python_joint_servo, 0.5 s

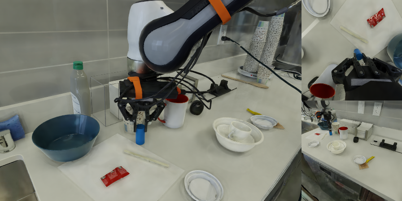R joints -1 27 19 -109 -12 134 59, 605 174 59, 0 0 -100, 57 82 0, 29. Camera 221 490 396, 66 -61 -44, -65 -76 6
arm.servo_j([-0.026, 0.465, 0.326, -1.908, -0.215, 2.347, 1.036])
arm.gripper.move(0.029)

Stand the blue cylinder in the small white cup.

arm.servo_j([-0.075, 0.268, 0.344, -1.956, -0.115, 2.208, 0.944])
arm.gripper.move(0.000)
